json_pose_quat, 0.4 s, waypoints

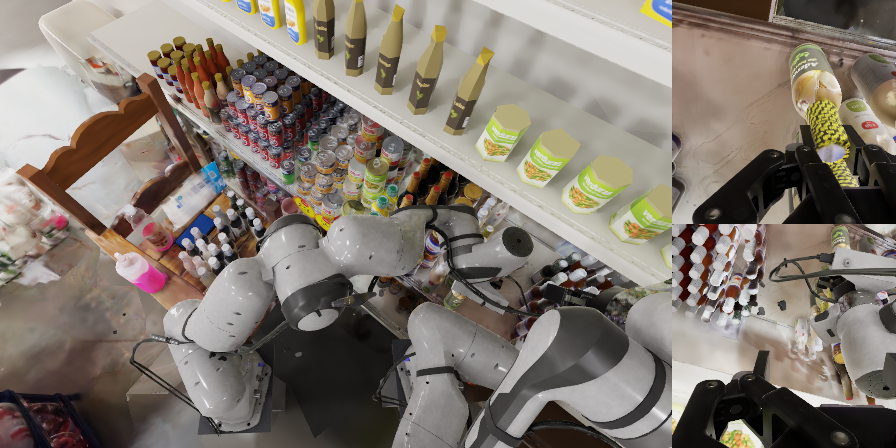R 39 -431 664, 42 -22 -88, 37 93 -5, 89. L 212 -405 277, 10 -6 -99, 53 85 0, 29. Camera -127 13 1275, 48 -3 -88, -4 -100 1
{"right": {"position": [0.039, -0.431, 0.664], "rotation": [0.233, 0.180, 0.953, -0.069], "gripper": 0.089}, "left": {"position": [0.212, -0.405, 0.277], "rotation": [0.056, 0.276, 0.959, -0.015], "gripper": 0.029}}

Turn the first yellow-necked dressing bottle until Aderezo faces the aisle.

{"right": {"rotation": [0.232, 0.180, 0.954, -0.069]}, "left": {"position": [0.210, -0.390, 0.287], "rotation": [0.054, 0.562, 0.823, -0.065], "gripper": 0.000}}
